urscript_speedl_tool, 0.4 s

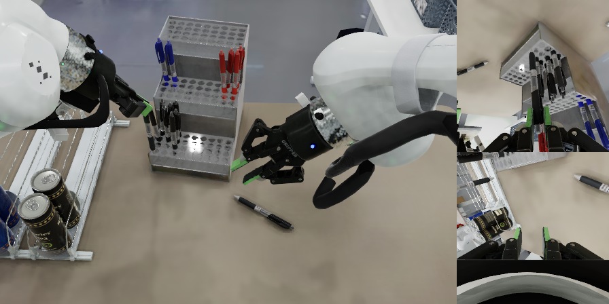R 41 561 432, -73 68 -1, 65 69 -31, 29. L -145 504 536, 47 81 34, -58 0 81, 15. Camera 719, 2 76 65, 100 -2 0

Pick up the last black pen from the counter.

speedl(in_tool([0.048, 0.108, 0.042, -0.98, -0.03, -1.58]), a=5) # right
rq_move(174) # right
speedl(in_tool([-0.039, 0.029, 0.061, 0.00, 0.00, 0.00]), a=5) # left
rq_move(255) # left
